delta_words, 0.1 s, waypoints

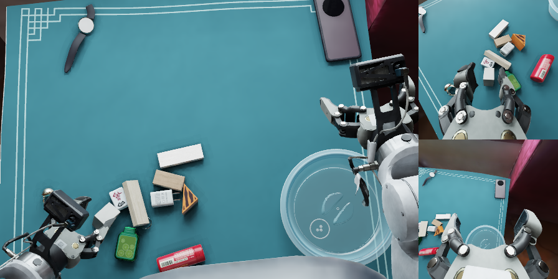R 238 808 293, -15 56 82, 98 -3 21, 121. L -206 1013 125, 50 54 68, 80 0 -60, 46. Camera 1092, 0 97 26, 100 0 0

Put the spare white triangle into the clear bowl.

L right 1 down 6 near 2 cw 2 close 1
